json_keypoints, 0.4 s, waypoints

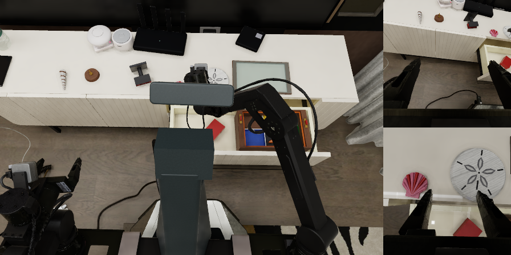R 481 -34 208, 73 3 -68, 4 -100 1, 68. L 153 331 376, 91 -1 -41, 6 -99 14, 101. Camera -5 -12 1069, 36 0 -93, 3 -100 1
{"right": {"points": [392.6, -37.8, 289.5, 478.8, 9.3, 207.8, 482.6, -78.1, 208.3]}, "left": {"points": [43.7, 331.8, 424.6, 156.9, 271.3, 384.7, 150.0, 390.9, 367.3]}}

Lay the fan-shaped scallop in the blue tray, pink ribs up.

{"right": {"points": [408.9, 38.1, 292.9, 498.2, 87.4, 216.0, 503.4, -0.1, 215.9]}, "left": {"points": [43.8, 331.9, 424.8, 156.9, 271.3, 384.7, 150.0, 390.9, 367.2]}}
